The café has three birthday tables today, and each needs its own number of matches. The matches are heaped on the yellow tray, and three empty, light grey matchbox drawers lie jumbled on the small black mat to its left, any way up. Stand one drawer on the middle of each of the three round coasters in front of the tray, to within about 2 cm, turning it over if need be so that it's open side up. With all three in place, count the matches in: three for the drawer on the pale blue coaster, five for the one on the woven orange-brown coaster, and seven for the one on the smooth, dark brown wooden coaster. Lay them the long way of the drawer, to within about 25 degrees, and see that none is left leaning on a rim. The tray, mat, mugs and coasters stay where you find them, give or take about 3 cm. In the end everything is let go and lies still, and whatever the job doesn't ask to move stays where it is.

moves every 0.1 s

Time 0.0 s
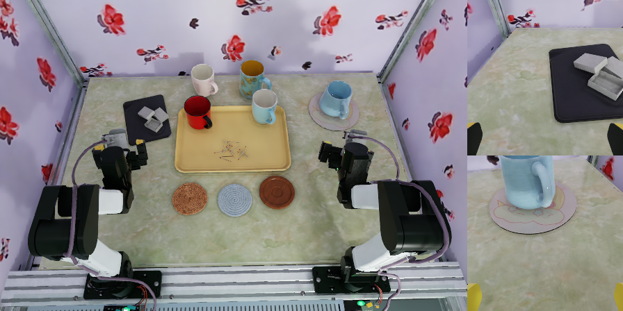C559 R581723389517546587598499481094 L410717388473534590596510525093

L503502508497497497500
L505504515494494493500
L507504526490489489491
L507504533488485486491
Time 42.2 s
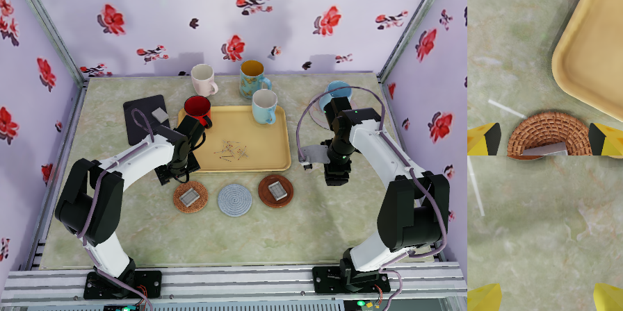C559 R564714361502600502496498600065 L453727368485597520588504548065

L487498544507531499500
L489499546508531499500
L491500548508532499500
L491499550509532498500
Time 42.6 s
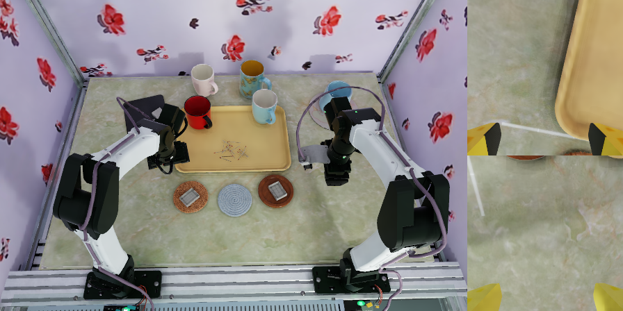C559 R564714361502600502496498600065 L446728381493596527598502520065

L491497551510532498500
L492497551510532498500
L493497551510532498500
L493497551510532497500
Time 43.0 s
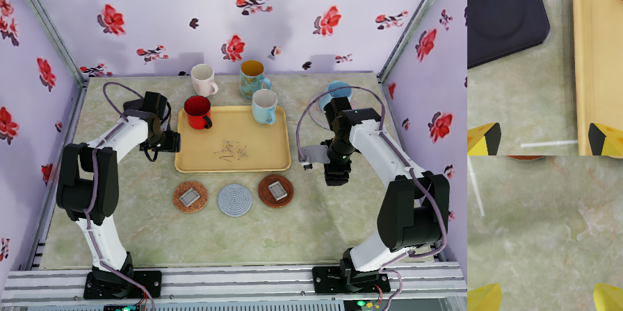C559 R564714361502600502496498600065 L440729395502594533600500493065

L492497550510532497500
L491496549510532497500
L492497548510532498500
L493497546509532498500
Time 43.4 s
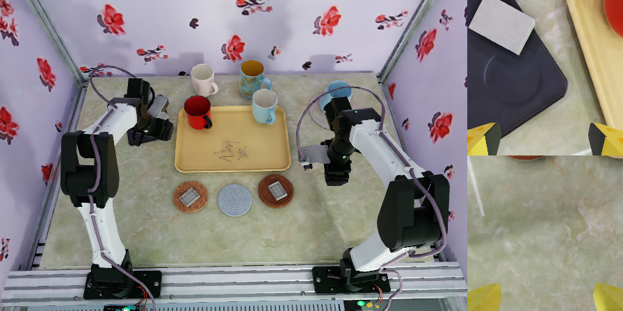C559 R564714361502600502496498600065 L434729410513592538594501466065

L499498530506524498500
L499500523504522498500
L500501518503520497500
L498502522503520497500
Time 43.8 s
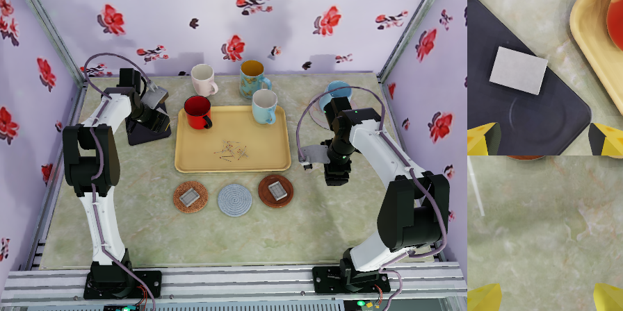C559 R564714361502600502496498600065 L431728420520589540585504448065

L498503514502514497500
L499503509501513497500
L502502507500512497500
L503501511501511497500
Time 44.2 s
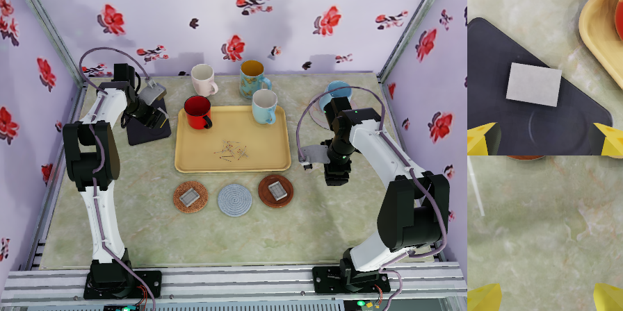C559 R564714361502600502496498600065 L429728424525589539579505439065

L501503509500509497500
L501504506500508497500
L501504505500508497500
L501503506500508496500
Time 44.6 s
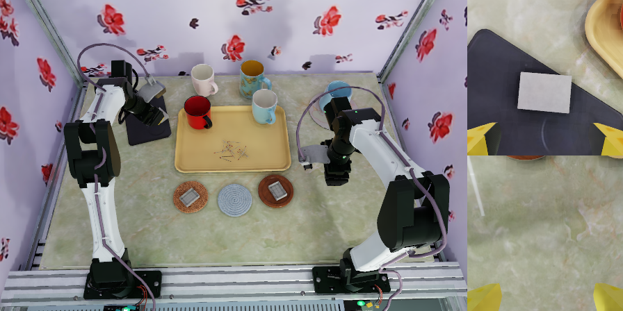C559 R564714361502600502496498600065 L428729427527588538575506434065

L501503507500507496500
L503503504499505496500
L504504500499504497500
L506504498499503497500
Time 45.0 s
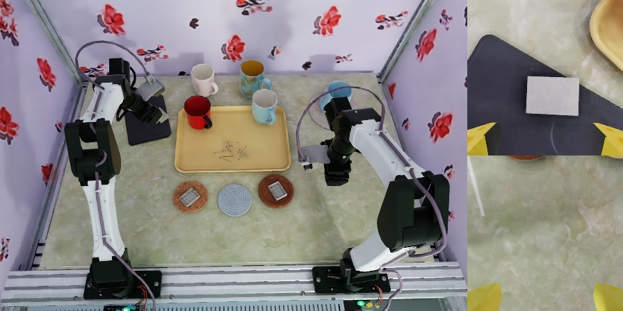C559 R564714361502600502496498600065 L427729429529588538572506431065

L506503499499502497500
L506503499499502496500
L505503499499502496500
L505502500499501497500
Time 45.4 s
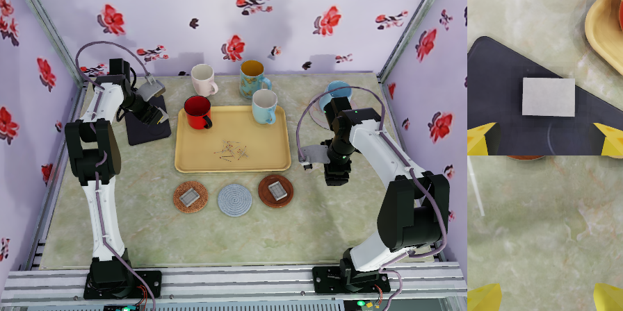C559 R564714361502600502496498600065 L428729428531588537571504430065

L503502500
hold
hold
hold
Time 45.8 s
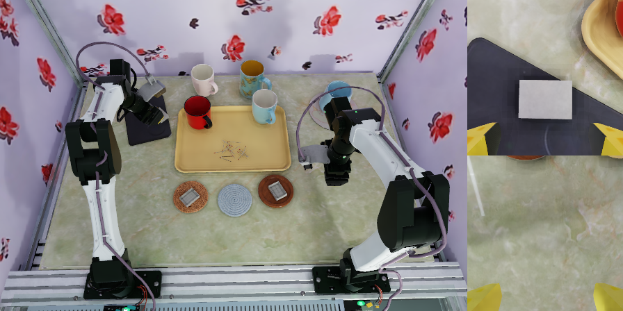C559 R564714361502600502496498600065 L428730428532587536571503429065

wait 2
L502503502
L505507503499501500500
L507511505
L508516506
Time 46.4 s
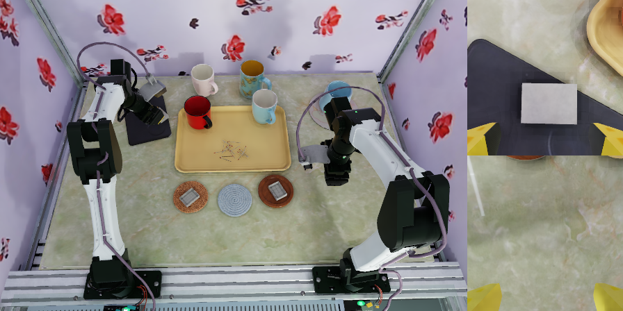C559 R564714361502600502496498600065 L428732429532588536571503429065

L508516504498501500500
L509514505
L510512507499501500500
L512512506
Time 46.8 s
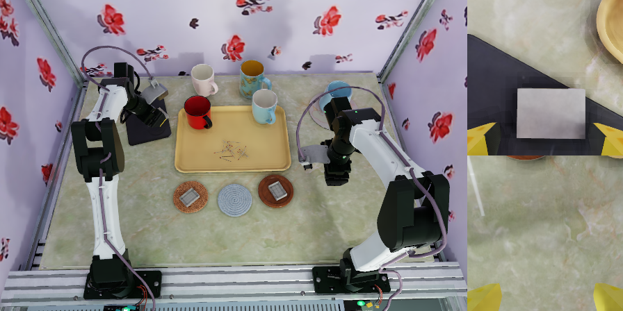C559 R564714361502600502496498600065 L429736430533588534570501429065

L510508505
L508505501
L506501502
L505499502
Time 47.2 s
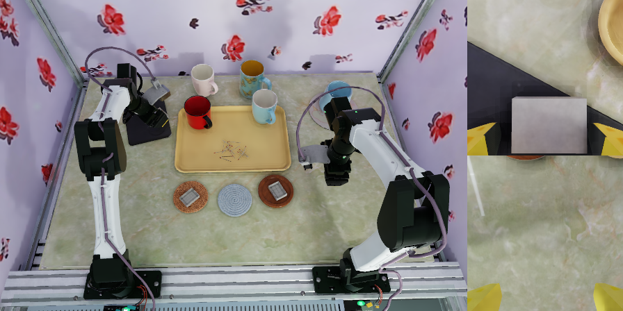C559 R564714361502600502496498600065 L430738431533588533570501428065

L505500502500500500495
L505501501500500500495
L504501501500500500494
L503501499500500500494
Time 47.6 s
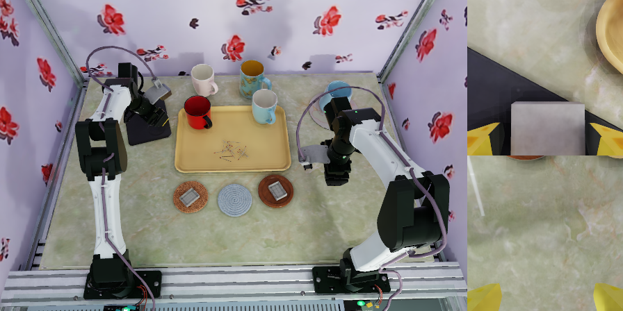C559 R564714361502600502496498600065 L431738432533588533570501428059

L501501499500500500494
L499501500500499500494
L499501500500500500494
L499501500500500500494
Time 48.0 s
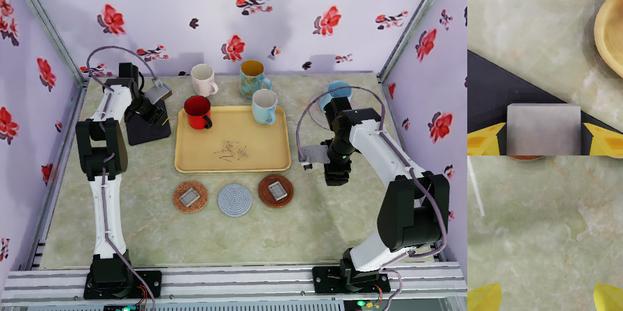C559 R564714361502600502496498600065 L431738432533588533570501428051

L499501500500500500494
L499501500500500500495
L499501500500500500495
L497490498500500500507
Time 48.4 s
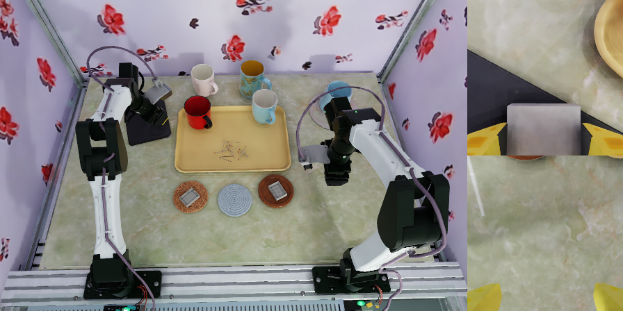C559 R564714361502600502496498600065 L431738432533588533570501428050

L494478497
L492457487
L491435478
L492438480
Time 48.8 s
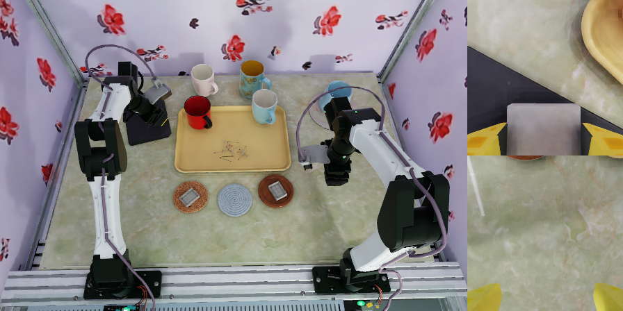C559 R564714361502600502496498600065 L431734429533589530570498428050

L492444487504500500500
L494462492503500500500
L496479492
L497484492
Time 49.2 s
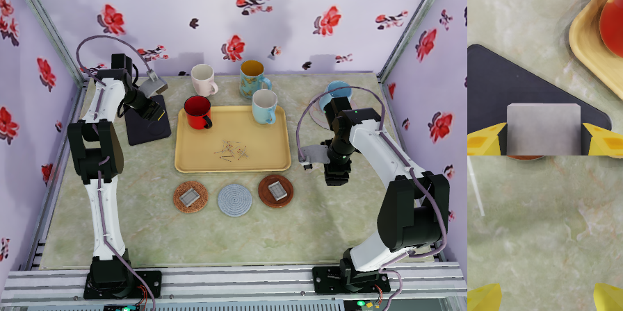C559 R564714361502600502496498600065 L430726428533589533570500429050

L497484494
L497483497
L497483498503501500500
L498484500503501500500
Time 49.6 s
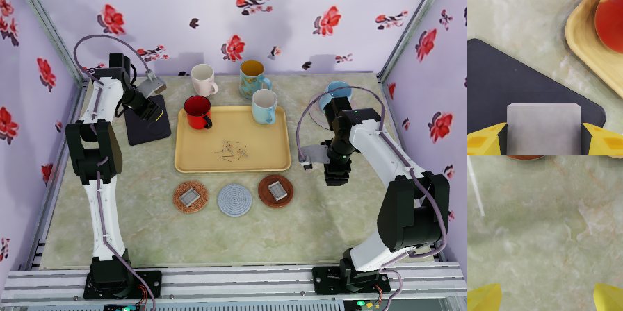C559 R564714361502600502496498600065 L429723426533589532570499429050

L500490501
L501497501
L501502501
L501502501
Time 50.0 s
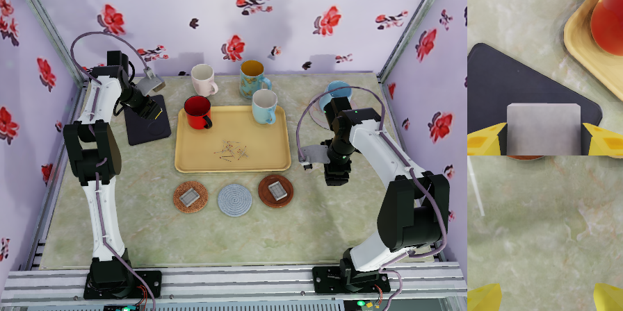C559 R564714361502600502496498600065 L429721426533588533570500428050

L501502502
L500502502
L501502502
L500502502
L501502501
L500503501
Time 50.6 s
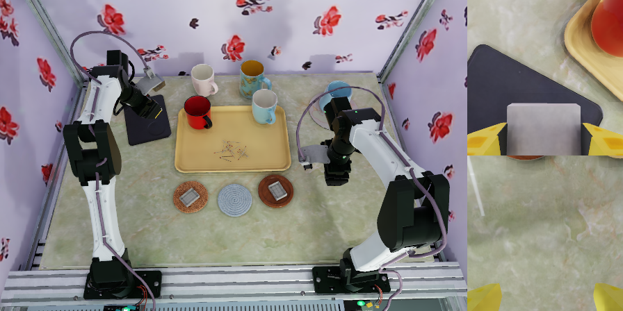C559 R564714361502600502496498600065 L429721426533588533570501428050

L500504500
L500504500
R489497502501500506500 L509501494497499496500
R479495503502501511500 L517498488494498491500
R465491505503502519500 L526495479491496485500
R455487507504504525500 L531492471487493480500
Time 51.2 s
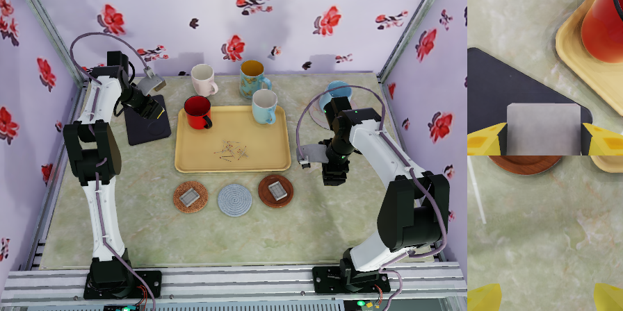C559 R560714361494600502498497600065 L432721424540587530571492430050

R449484509505505529500 L536487465485492478500
R445481510506505532500 L540478466486492477500
R443478510507506533500 L542474466486492476500
R442477509507506534500 L541474466486492475500
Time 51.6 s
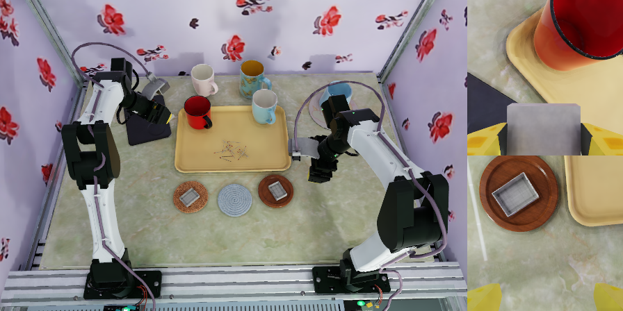C559 R548712364470595506504495600065 L442718415556580522571468437050

R442475507507505534500 L540477466485491475500
R442474508507505534500 L539479466485491475500
R442472509508505534500 L540477469486491475500
R442470510508505535500 L540476472487492475500
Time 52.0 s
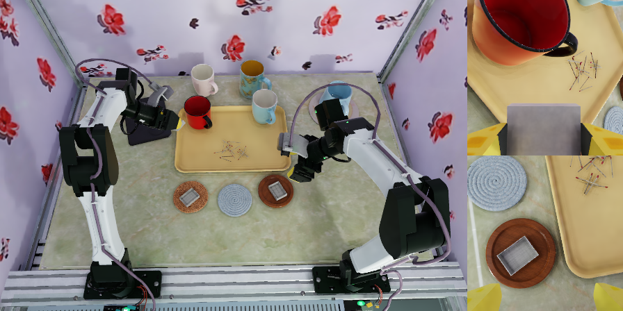C559 R534710364447584511512494599065 L452715404571569515566443451050

R443468511508505536500 L540474474488492475500
R444465512509505536500 L539474474488492475500
R444463512509505536500 L538474474488491475500
R444460513510504536500 L537474475489491474500
